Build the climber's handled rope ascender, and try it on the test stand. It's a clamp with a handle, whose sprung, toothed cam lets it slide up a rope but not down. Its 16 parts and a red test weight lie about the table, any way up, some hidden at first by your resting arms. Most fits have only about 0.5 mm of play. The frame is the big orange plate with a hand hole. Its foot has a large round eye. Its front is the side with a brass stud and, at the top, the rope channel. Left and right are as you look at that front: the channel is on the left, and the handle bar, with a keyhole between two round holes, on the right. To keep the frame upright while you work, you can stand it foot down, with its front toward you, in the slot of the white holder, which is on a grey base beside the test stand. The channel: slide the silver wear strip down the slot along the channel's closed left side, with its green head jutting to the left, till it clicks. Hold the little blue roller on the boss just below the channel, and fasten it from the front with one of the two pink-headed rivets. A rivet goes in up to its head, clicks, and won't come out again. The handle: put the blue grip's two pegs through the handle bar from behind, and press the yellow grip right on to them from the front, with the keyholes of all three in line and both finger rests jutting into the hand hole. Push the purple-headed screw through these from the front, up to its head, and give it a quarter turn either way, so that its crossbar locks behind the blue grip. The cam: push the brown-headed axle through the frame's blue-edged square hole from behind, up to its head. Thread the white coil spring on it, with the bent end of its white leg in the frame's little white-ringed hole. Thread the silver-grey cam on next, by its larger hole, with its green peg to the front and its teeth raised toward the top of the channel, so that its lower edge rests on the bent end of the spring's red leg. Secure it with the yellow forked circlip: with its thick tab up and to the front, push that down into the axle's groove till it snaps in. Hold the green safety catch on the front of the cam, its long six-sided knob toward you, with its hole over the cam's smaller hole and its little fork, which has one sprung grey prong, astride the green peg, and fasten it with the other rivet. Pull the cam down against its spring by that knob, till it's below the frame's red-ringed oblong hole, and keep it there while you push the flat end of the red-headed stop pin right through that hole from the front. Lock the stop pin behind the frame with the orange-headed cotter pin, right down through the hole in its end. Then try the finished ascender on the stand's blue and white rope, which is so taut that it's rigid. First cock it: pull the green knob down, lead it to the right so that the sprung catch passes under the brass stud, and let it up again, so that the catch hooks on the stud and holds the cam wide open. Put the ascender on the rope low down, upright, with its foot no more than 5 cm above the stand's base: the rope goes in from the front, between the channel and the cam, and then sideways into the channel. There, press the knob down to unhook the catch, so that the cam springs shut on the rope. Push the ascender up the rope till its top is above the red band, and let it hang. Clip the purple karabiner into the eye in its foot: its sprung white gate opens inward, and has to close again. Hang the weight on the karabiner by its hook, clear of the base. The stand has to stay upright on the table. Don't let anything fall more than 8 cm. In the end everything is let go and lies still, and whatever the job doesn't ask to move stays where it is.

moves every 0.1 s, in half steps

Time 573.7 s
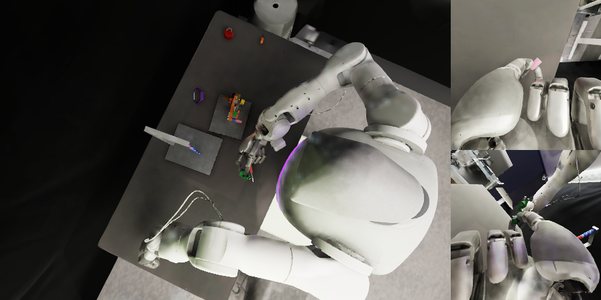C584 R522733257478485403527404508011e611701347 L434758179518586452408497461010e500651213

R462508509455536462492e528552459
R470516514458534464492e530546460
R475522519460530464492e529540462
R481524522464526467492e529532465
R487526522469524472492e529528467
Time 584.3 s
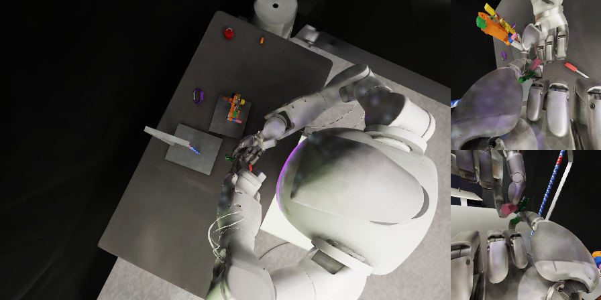C584 R509740269426464444498418556010e621714335 L515732269532557575489581443009e509621198

R504502501
hold
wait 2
R504500501504500499492
R508500501508500497492
R504500501
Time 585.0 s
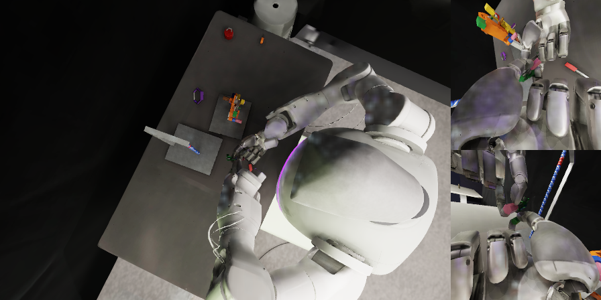C584 R511740269425466443497416554010e622714336 L515732269532557575489581443009e509621198

R502500498498498502492
R502500498495498507492
R504502497492500501492
R504500497491500495492
R504500497493498495492
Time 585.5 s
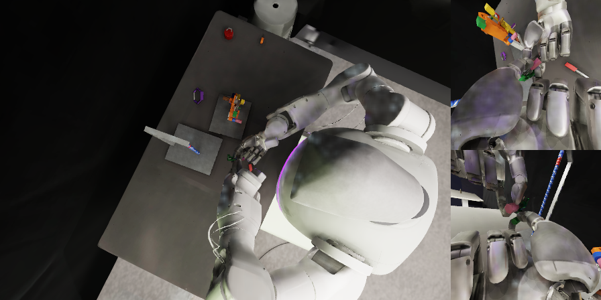C584 R512740268426463444497419558010e623714335 L515732269532557575489581443009e509621198

R504500499498498500492
R504500501506500503492
hold
hold
hold
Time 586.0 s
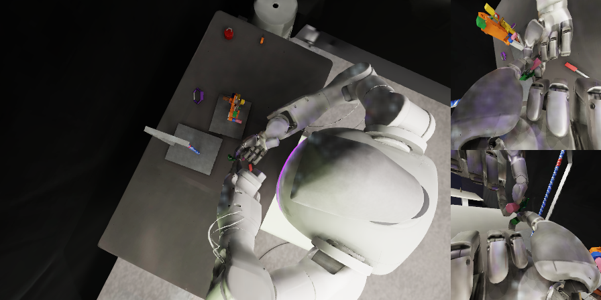C584 R512740269426464444497418557010e623714336 L515732269532557575489581443009e509621198

hold
R502500500502500498492
R506500503506500497492
R506500503506500497492
R502500500502500502492
R500500500497500508492
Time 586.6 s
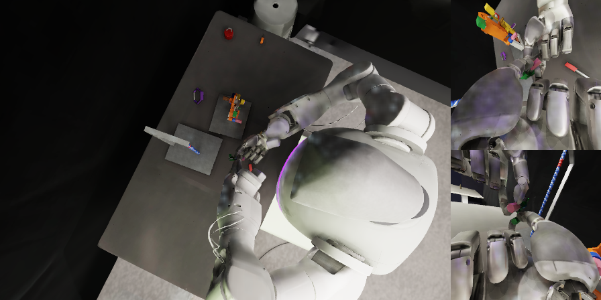C584 R513741269426465442497416554010e624713337 L515732269532557575489581443009e509621198

R504500499492500503492
R506500497489500494492
R502498498491498495492
R502500500500500500492
R502500502506502503492
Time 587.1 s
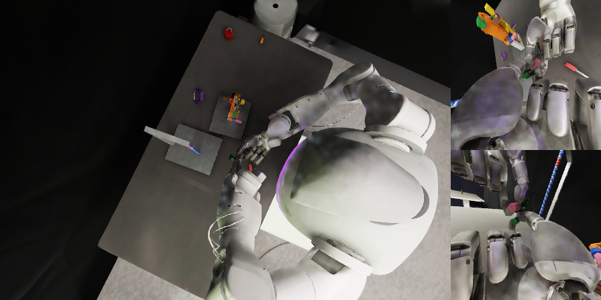C584 R514741269426463444497419558010e625713336 L515732269532557575489581443009e509621198

hold
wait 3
R502500500
R504500501
R504500501
R504500501
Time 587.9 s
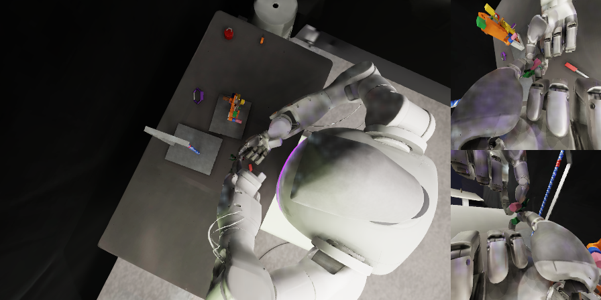C584 R515741269426464444497418557010e625713336 L515732269532557575489581443009e509621198

R504500499
R504500499
R502500500
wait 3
R502500500500498502520
R502500500500498502520
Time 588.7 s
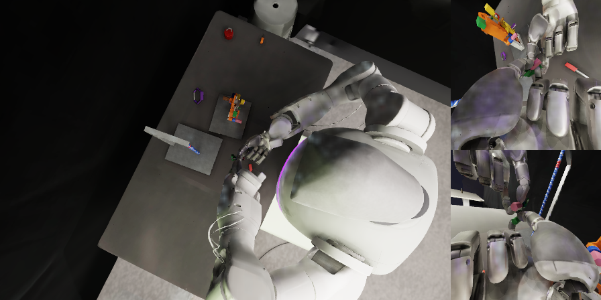C584 R516741269426463444497418557018e626713336 L515732269532557575489581443009e509621198

R500500500500500500514
hold
hold
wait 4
R510504503498500498500
R521508509496500497500
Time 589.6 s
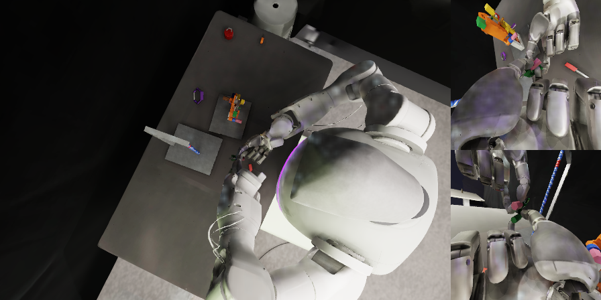C584 R517741269426463444497419558026e627712337 L515732269532557575489581443009e509621198

R517506508
R514502504487502490500
R516498500474502480500
R518498500472502480500
R516496500472502480500
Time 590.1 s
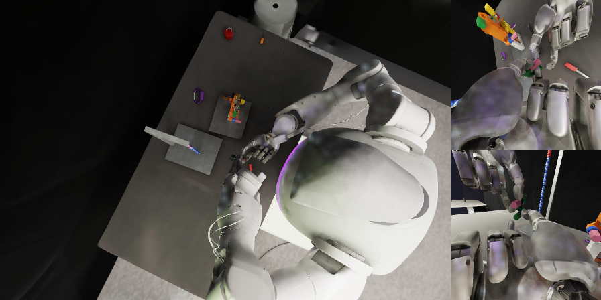C584 R521741270420464452488432572026e631711337 L515732269532557575489581443009e509621198

R516496500473502478500
R518496500472502480500
R516496500470502480500
R514496500470502480500
R512496502472504480500
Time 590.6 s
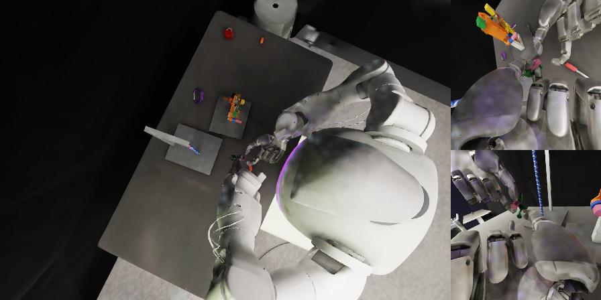C584 R525739271412469464479457588026e635710337 L515732269532557575489581443009e509621198

R510494501473504478500
R508494499473502478500e503490508
R506494499472502480500e499490510
R504494501472502480500
R502492498470502480500
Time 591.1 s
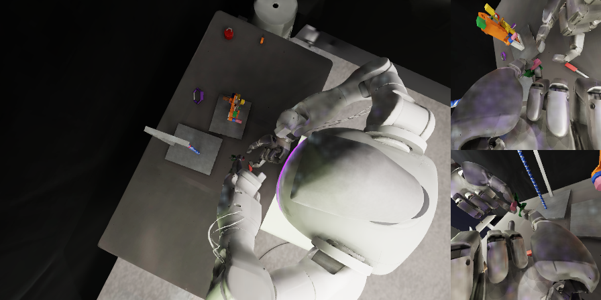C584 R526737271406479473476487596026e636708337 L515732269532557575489581443009e509621198

R500492498470502480500
R500492498472502480500
R500492498472502480500
R498492498470502480500
R498492498472502480500
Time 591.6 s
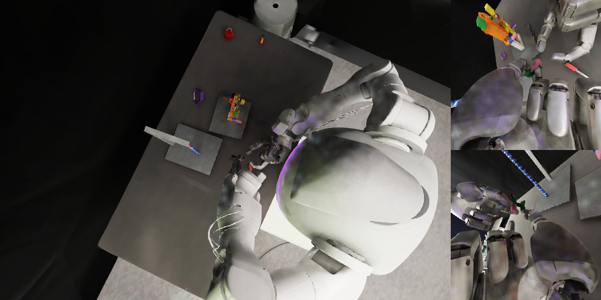C584 R526735271403491480478519596026e638709336 L515732269532557575489581443009e509621198

R498492500472504480500
R500492500470504480500
R500492498472502480500
R498492498472502480500
R498490498470502480500
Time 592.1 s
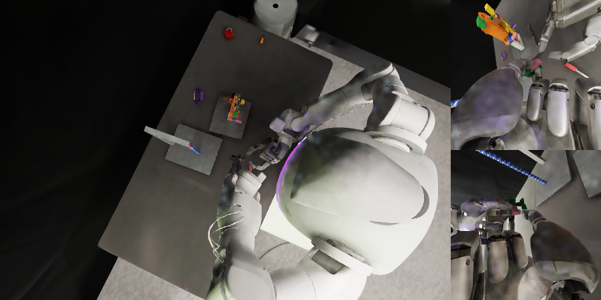C584 R525733271402505483487548587026e639710335 L515732269532557575489581443009e509621198

R500494500483502488500
hold
hold
hold
R496502499
R494502499
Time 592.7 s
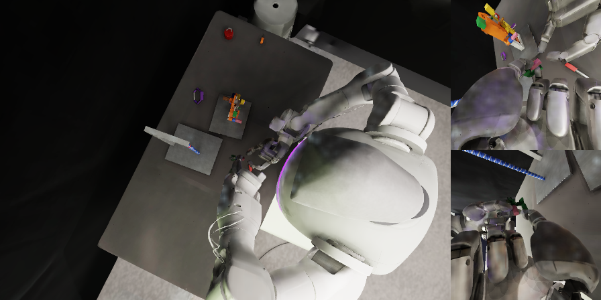C584 R525732271402508483490552585026e639710334 L515732269532557575489581443009e509621198

R492500499
R492500499502500502500
R494502497
R494502497
R494500499
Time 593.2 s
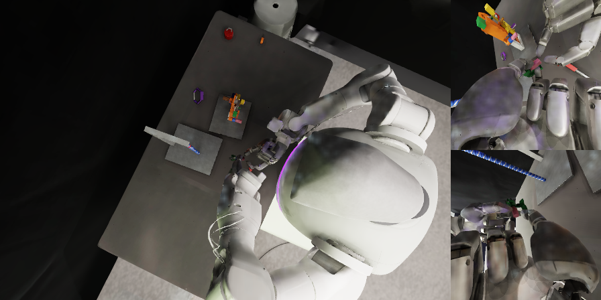C584 R523733271402507484489551585026e638712333 L515732269532557575489581443009e509621198

R494500499500502500500
R494500497
R492502497
R492502499
R494500499
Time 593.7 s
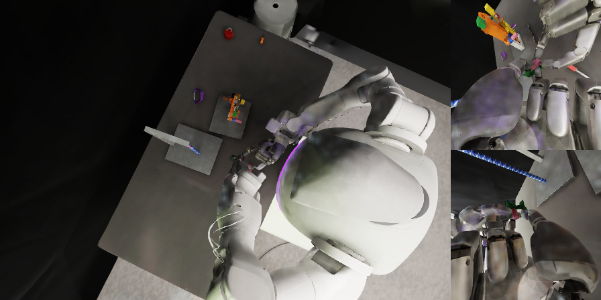C584 R522733271401507485490551586026e637713333 L515732269532557575489581443009e509621198

R496500499
R494500497
R494500497e499508490
R494500499
R494502499
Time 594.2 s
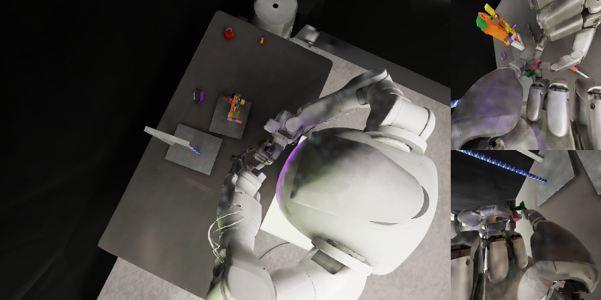C584 R520733270401507485490551585026e636714331 L515732269532557575489581443009e509621198

R494500499
R494500497
R492500497
R494500499
hold
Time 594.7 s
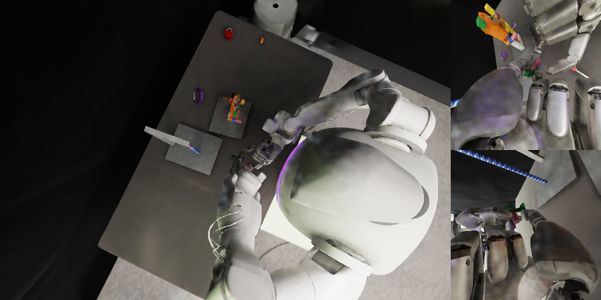C584 R518733270401507485490551586026e635715331 L515732269532557575489581443009e509621198

hold
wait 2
R502498500
R504498501498502500500
hold
hold
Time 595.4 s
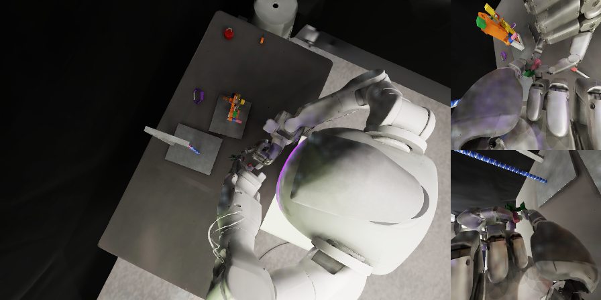C584 R519733270401507485491552585026e635715331 L515732269532557575489581443009e509621198

hold
hold
R500500502500500502473
R500500500500500500473
R500500500500500500491
R500500500500500500491
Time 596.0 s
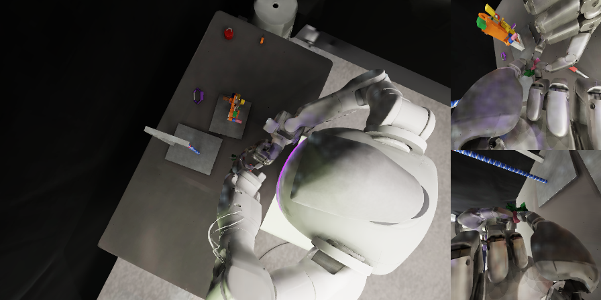C584 R519733270401507485491552585011e635715331 L515732269532557575489581443009e509621198

R500500500500500500491
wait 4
L500500500500500500518
L500500500500500500518
L500500500500500500512
hold
hold
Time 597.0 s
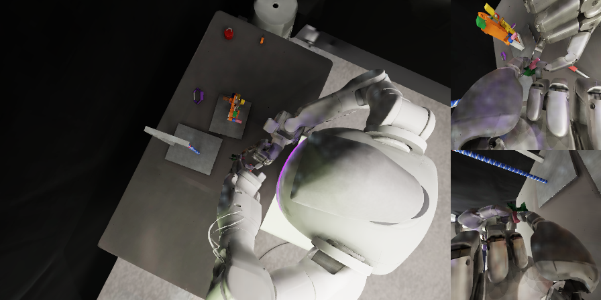C584 R519733270401507485491552585011e635715331 L515732269532557575489581443022e509621198

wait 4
L501498496
L501496492
L501496490
L502494488
L502494488
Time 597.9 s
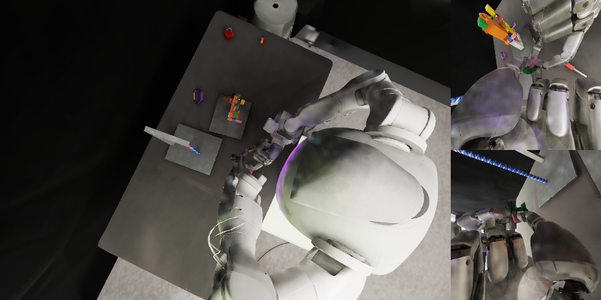C584 R519733270401507485491552585011e635715331 L515731266532557575489581443022e509619196

L501496492
L501498494
L501498492
L501496492
L501496492
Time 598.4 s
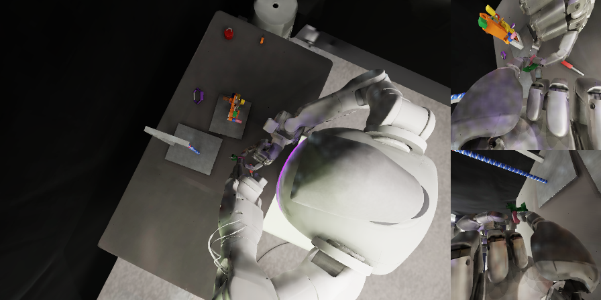C584 R519733270401507485491552585011e635715331 L516730265532557575489581443022e510618194

L503496492
L503496494
L501498496
L501498494
L501498494
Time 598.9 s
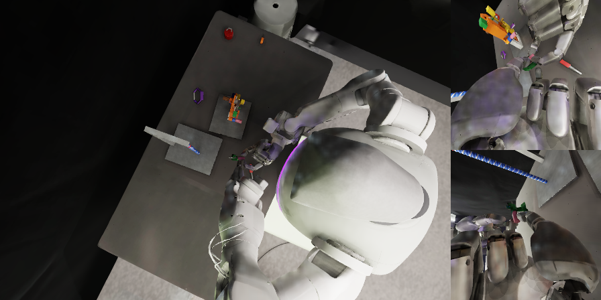C584 R519733270401507485491552585011e635715331 L516729263532557575489581443022e511618193

L501498494
L501496494
L501496492
L501498492
L501498494
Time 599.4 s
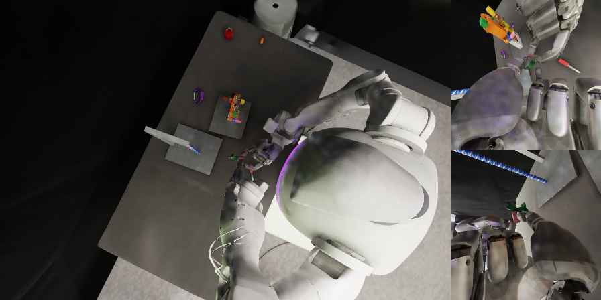C584 R519733270401507485491552585011e635715331 L516728261532557575489581443022e511617191

L501498496
hold
hold
hold
hold
R507498511500502498492
